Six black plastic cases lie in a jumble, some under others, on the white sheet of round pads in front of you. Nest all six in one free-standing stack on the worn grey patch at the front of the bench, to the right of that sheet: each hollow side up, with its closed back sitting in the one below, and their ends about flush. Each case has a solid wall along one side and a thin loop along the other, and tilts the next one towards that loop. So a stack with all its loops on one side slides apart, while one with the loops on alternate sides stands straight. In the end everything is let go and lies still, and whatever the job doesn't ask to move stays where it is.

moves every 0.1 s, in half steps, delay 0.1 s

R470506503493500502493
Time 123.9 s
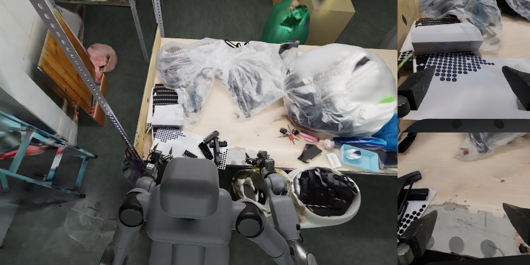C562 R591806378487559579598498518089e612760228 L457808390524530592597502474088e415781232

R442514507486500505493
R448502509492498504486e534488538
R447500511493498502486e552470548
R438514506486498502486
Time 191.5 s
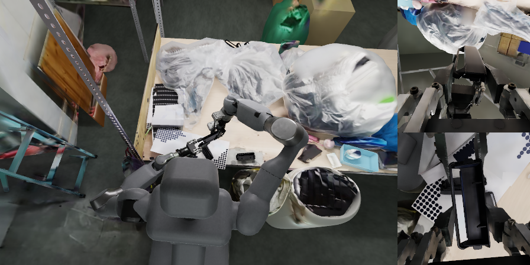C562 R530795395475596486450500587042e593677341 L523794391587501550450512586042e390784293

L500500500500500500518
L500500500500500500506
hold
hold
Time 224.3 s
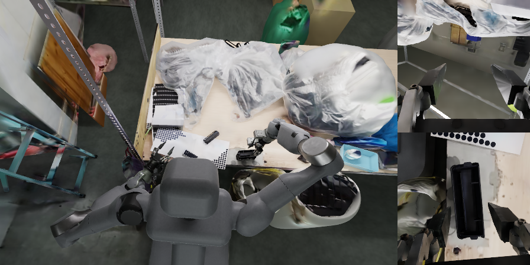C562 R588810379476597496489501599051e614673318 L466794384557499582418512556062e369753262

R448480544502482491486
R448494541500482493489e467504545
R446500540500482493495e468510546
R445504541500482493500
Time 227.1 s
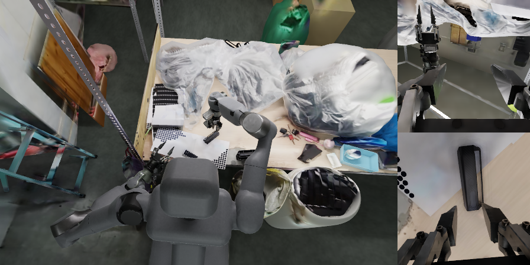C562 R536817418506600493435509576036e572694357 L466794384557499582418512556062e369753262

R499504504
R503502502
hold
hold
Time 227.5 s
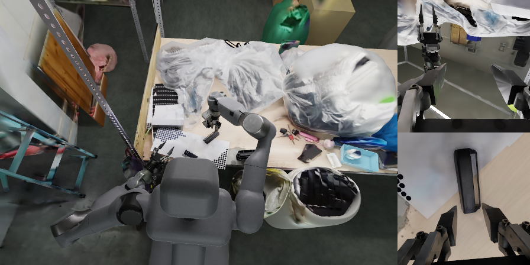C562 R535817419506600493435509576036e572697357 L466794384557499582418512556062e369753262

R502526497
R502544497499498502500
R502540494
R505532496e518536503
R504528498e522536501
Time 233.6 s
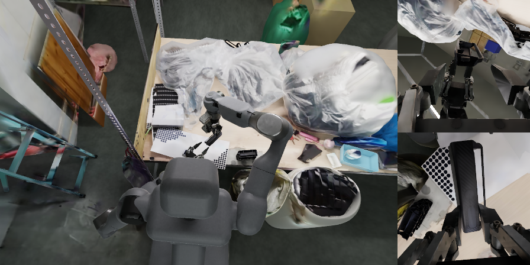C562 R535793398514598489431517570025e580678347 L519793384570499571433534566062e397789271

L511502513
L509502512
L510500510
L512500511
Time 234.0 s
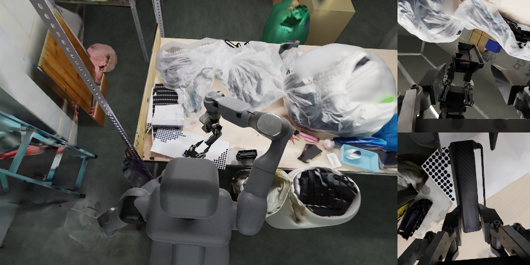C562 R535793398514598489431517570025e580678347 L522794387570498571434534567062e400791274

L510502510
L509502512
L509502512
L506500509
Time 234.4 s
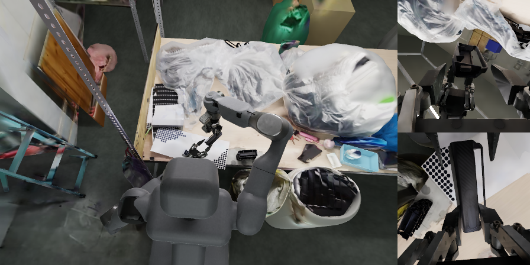C562 R535793398514598489431517570025e580678347 L524794389571498571434535567062e402793276

L502500504499500502493
L499502502499500502493
L497498500500500500486
L497498500502500501486
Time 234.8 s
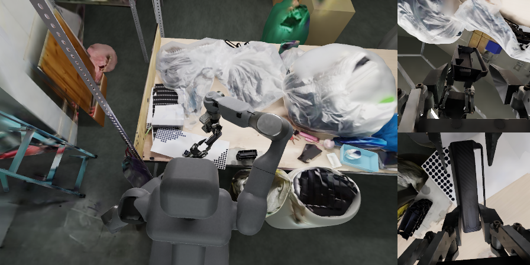C562 R535793398514598489431517570025e580678347 L525794389571499571434535567055e403793277

L497498500502500501486
L499498502500500500486
L499498502500500500486
L500498500500500500486
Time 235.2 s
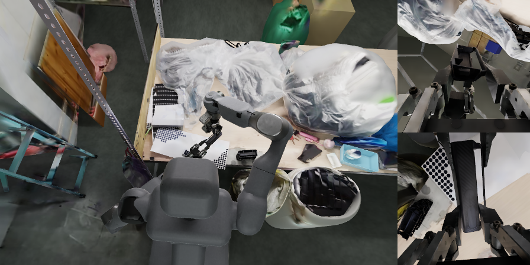C562 R535793398514598489431517570025e580678347 L525794389571499571434534567041e403793277

L500498500500500500493
L500498500500500500493
L500498500500500500493
hold
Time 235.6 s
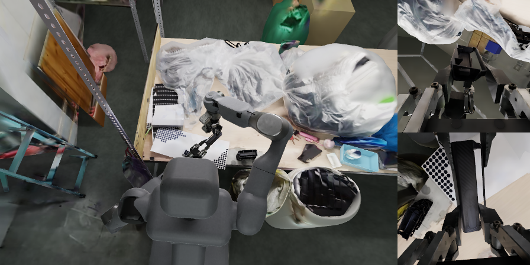C562 R535793398514598489431517570025e580678347 L525794389571499571434534567041e403793277

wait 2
R499500502500500500514
R499500502500500500508
R500500500500500500505
hold
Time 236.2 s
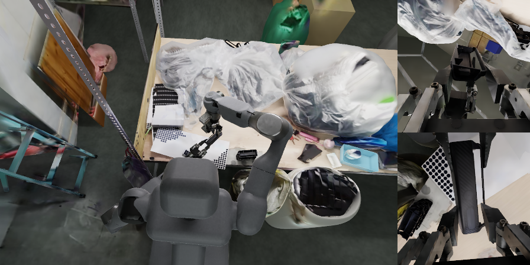C562 R535793398514598489431517570033e580677347 L525794389571499571434534567041e403793277

hold
hold
R498484503499500502528
R495472504498500506528
R494466508500500507521
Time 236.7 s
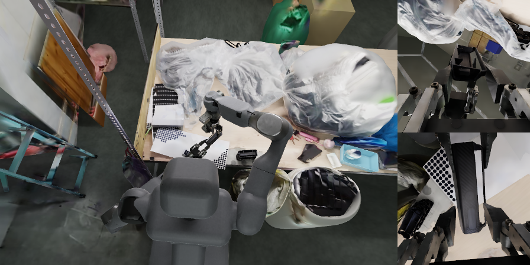C562 R534792397513598488430518570047e580677347 L525794389571499571434534567041e403793277

R498470506501500506507
R498482503e492480491
R496486502498502513500e508486489 L500500500479500477490
R500486503495502521500 L500500500459500458490
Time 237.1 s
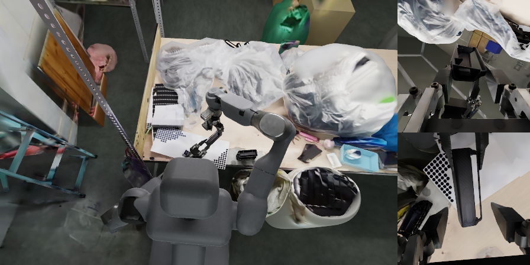C562 R533787398507599487430514570061e583675345 L525794389571499571435539566041e403794276

R505484506495504524500 L500502500455500457490
R503486502495504526500 L500502500452500454490
R500486497493504530500 L498498499449500448490
R501488498494504525500e532508487 L500496497459500458490
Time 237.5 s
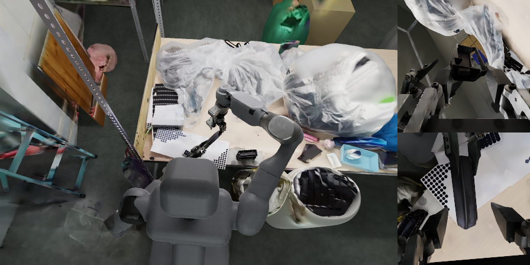C562 R533784398490598483429504570061e590677342 L525794390571499571456578545041e409796271

R503494502496502512500e506494492 L498498499453500453490
R506498502 L500496500437500436490
L500496500433500433490e537508470
L497498500433500433490e529504477
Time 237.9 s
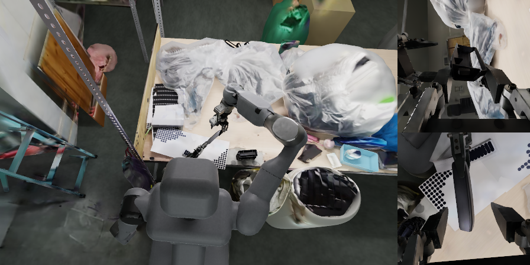C562 R533783398481596481430500571061e593677341 L525794390571499571494600507041e417797264

L500496500433502433490
Re485480497 L501496498433502433490
Re482478497 L498496499434500434490
R506500502 L498498499434500434490e508500493
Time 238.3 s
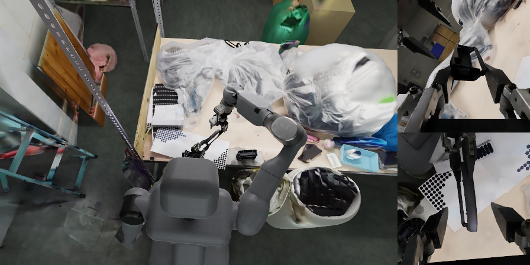C562 R533783398481596481430500571061e592676341 L525794389571500570542580458041e424799259

L497498500433500433490e493500502
L502500497434502434490
L504496498433502433490
Re485482497 L500498500433500433490e516500492
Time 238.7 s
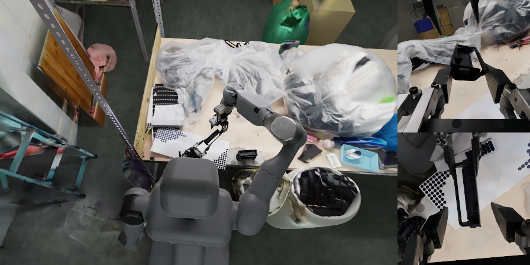C562 R533783398481596481430500571061e591675341 L525794389571500570569520430041e427799257

Re485482497 L497498500463500463490e492500504
R503500502 L502502497492502494490
L504498498
L503498500
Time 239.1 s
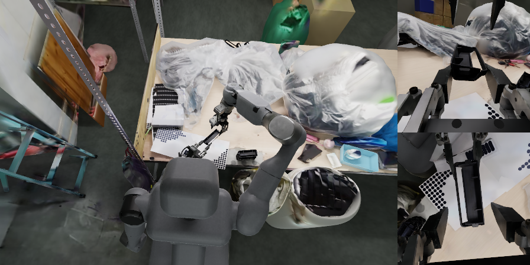C562 R533783398481596481430501571061e589673341 L525794390571500570570488429041e429799256

L503496500
L502496497
L502498497
hold
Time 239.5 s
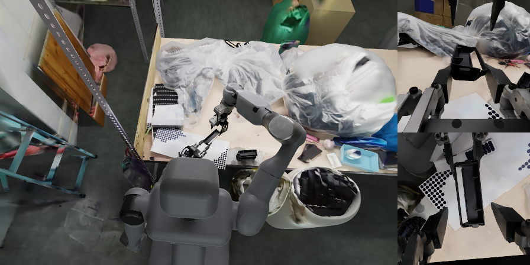C562 R533783398481596481430500571061e589673341 L525794390571500570570488429041e429799256

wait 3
R495518496498500499500
R492532494497500498500
R493538490496500495500
R495532494
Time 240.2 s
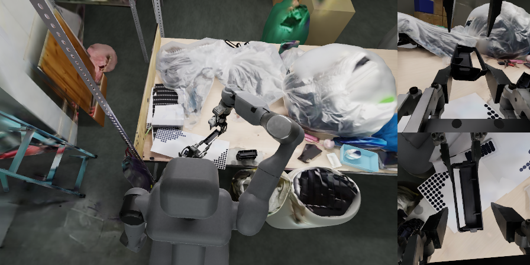C562 R532786398482596480430502571061e587674342 L525794389571500570570488429041e429799256

R496518495
R500518493
R500518493
R499520492
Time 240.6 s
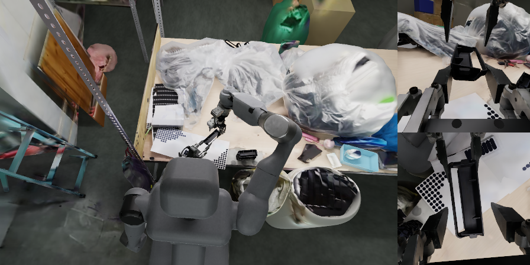C562 R531790397483597480430502571061e586675343 L525794389571500570570488429041e429799256

R499518492
R499520492
R499520492
R500514493
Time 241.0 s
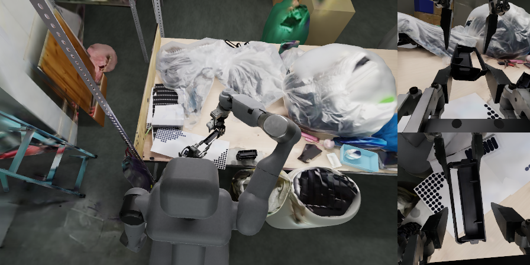C562 R530793397483597480430502571061e586676344 L525794389571500570570488429041e429799256

R501508496497500498493
R501504496498500499493
R500504497500500500486
R501502498500500500486
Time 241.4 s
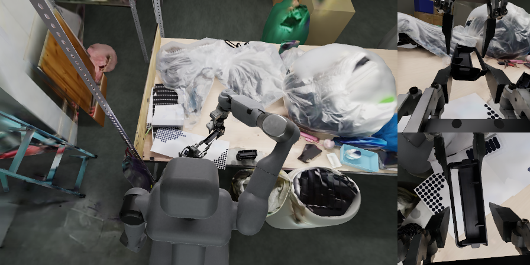C562 R530794396483596479429503571054e585677345 L525794389571500570570488429041e429799256

R503502500498500499486
R501502498498500499486
R499500502500500500486
R499500502500500500486
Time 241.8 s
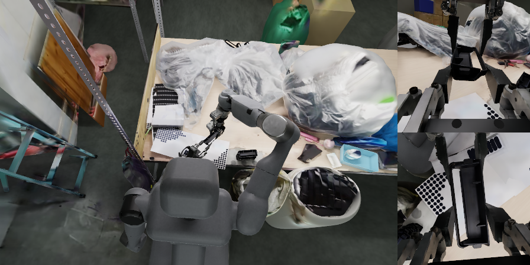C562 R531794396484596479429504571042e585677345 L525794389571500570570488429041e429799256

R500500500500500500493
R500500500500500500493
R499500502500500500493
hold
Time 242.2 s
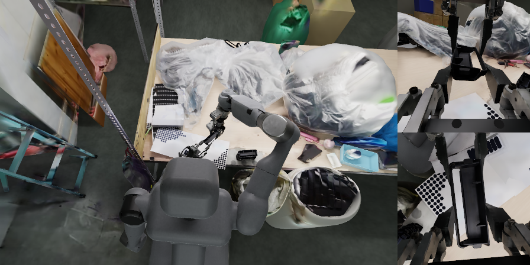C562 R531794396484596479429504571042e585677345 L525794389571500570570488429041e429799256

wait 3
L500500500500500500523
L500500500500500500523
L500500500500500500518
L499500502500500500506
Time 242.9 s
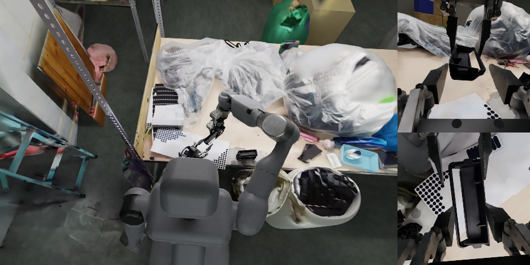C562 R531794396484596479430504571042e585677345 L525794389571500570569488429059e429799256

hold
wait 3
R513500509502496501490 L478502479500496500500
R527500525504490501490 L456502458500494500500
R523500522503494500490 L467506468e441476476
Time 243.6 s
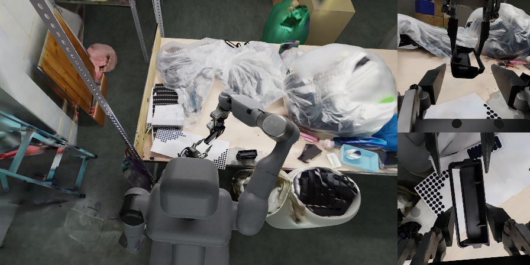C562 R532794397484597479427503569042e585677345 L523794387571499571570488430062e427797253

R517500515507490498490 L465502469499496502500e433472483
R517502510511480498490 L459498455502496501500
R517500507511478498490 L454500448
R521502505511480496490 L442504460497496500500
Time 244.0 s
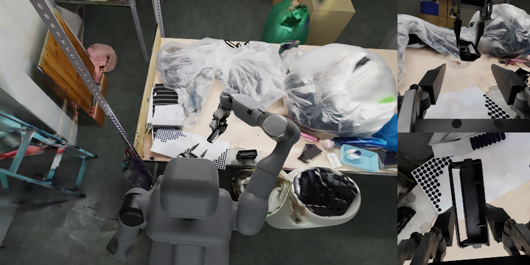C562 R535794401487598484421500561042e586677344 L514794379568499573572488432062e417791246

R522502504511478496490 L434502469499494502500
R520502500510478497490e523502489 L437500471
R521502498511478496490e528506489 L435502487499496502500
R515502496511476496490 L429500502499494502500
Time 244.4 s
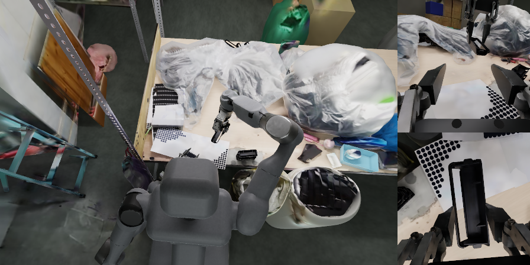C562 R540795402493599490412499547042e588676343 L502794373566500575574488434062e409782237

R513502492508478496490 L431498506502494501500
R515500493508478496490 L433502513502494501500
R518502493509476494490e527506487 L431504523e466482505
R519504491509478494490e529510487 L434506526499496502500e467484511
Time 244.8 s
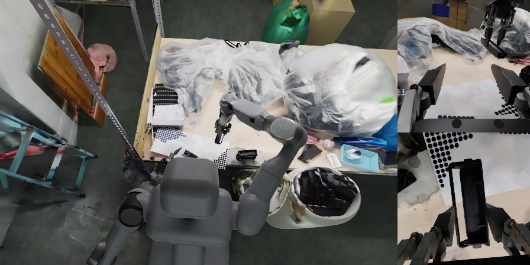C562 R543795402499600497405500531042e592676340 L488793375563499577577487437062e403777235

R514506488506476495490 L433506527498494503500
R517506487508474493490 L431504526499494502500
R514502491508478493490 L439506522
R518502489506474492490 L441508523500494503500
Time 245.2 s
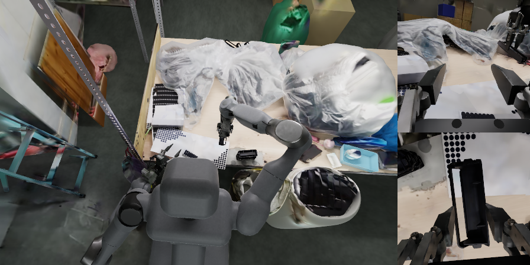C562 R547797401504600503401504515042e596677338 L476793380561499579579487440062e398774237

R524504488508468489490 L437506525500492503500
R526506485507466488490e528510486 L461504516
R526508482505466486490e525510486 L486504505
R523510482504466488490
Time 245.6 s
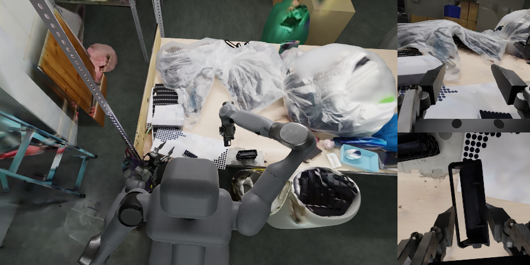C562 R553797399512599511401513492042e600677336 L467794384558500582581488443062e396773238

R523510479502466487490
R526508482501466486490 L498504499
R527508483501466486490 L498504499
R529508484498466486490e487468491
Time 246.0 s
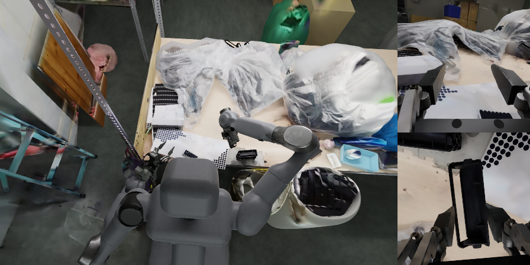C562 R558799397519597518408524468042e602677334 L467794384558500582581488443062e396773238

R527512483495466486490e455438494
R537504487496466482490
R541504488495466484490
R538506486492466484490e446448495
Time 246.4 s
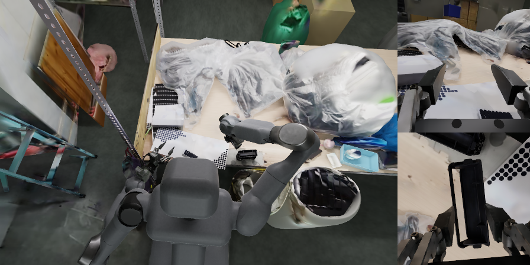C562 R562801395522595521422531445042e597669333 L467794384558500582581488443062e396773238

R539506487490468483490e448456496
R540504490489466484490
R539504491489466487490
R537506490488468489490e471476496
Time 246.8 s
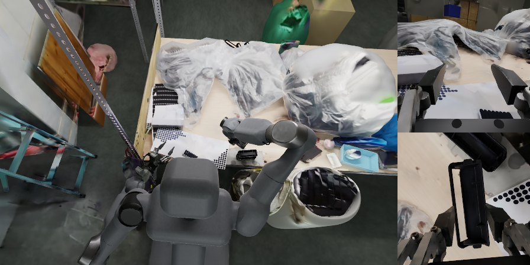C562 R568802393526594522443533425042e589662332 L466794384558500582581488443062e396773238

R536506489486470489490e454470498
R538502493486468489490
R538502498487468491490
R537502497486468492490e452478502
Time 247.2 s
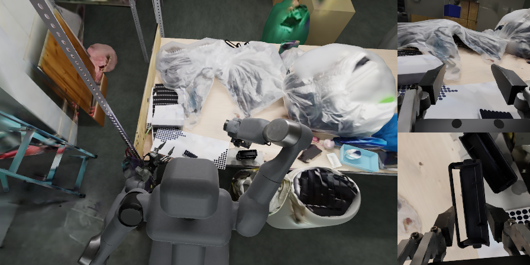C562 R574803391527594519466528410042e583659332 L466794384558500582581488443062e396773238

R535504496485468494490e450480503
R532498501493482492490
R526498502494486495490
R522500501491480498490
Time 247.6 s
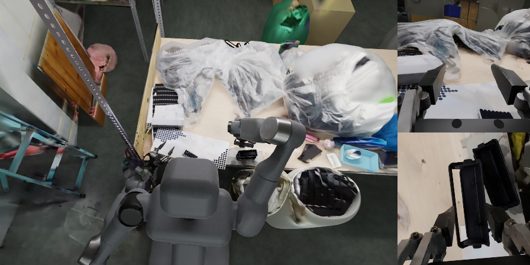C562 R579805391527595516485520403042e577656332 L466794384558500582581488443062e396773238

R524500501491482498490
R517498500495490496490
R516498502497490498490e522506497
R517500500493484500490e531510495
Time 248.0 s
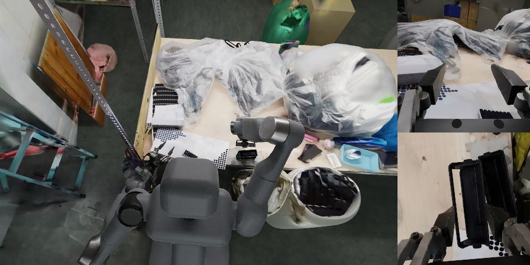C562 R582805390527595514497515401042e576656332 L466794384558500582581488443062e396773238

R516504499492484501490
R514504501493486500490
R513502499496494499490
R507500500e514504498
